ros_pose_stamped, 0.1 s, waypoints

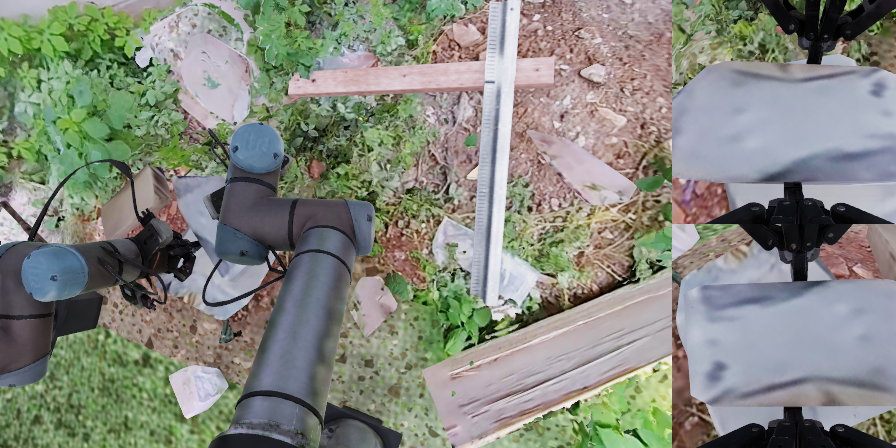R 374 -40 107, -33 25 -91, 65 76 -3, 0. L 273 54 124, 21 -16 -97, -55 -83 2, 0. Camera 405 -364 955, 1 18 -98, 33 -93 -17
right_pose: {position: {x: 0.3740, y: -0.0398, z: 0.1074}, orientation: {x: -0.343, y: -0.915, z: -0.058, w: 0.205}}
right_gripper: {position: 0.0001}
left_pose: {position: {x: 0.2733, y: 0.0538, z: 0.1243}, orientation: {x: 0.949, y: -0.285, z: 0.123, w: 0.046}}
left_gripper: {position: 0.0001}

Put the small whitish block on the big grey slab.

right_pose: {position: {x: 0.3662, y: -0.0327, z: 0.1036}, orientation: {x: -0.342, y: -0.914, z: -0.060, w: 0.210}}
right_gripper: {position: 0.0000}
left_pose: {position: {x: 0.2725, y: 0.0550, z: 0.1261}, orientation: {x: 0.949, y: -0.283, z: 0.130, w: 0.049}}
left_gripper: {position: 0.0002}
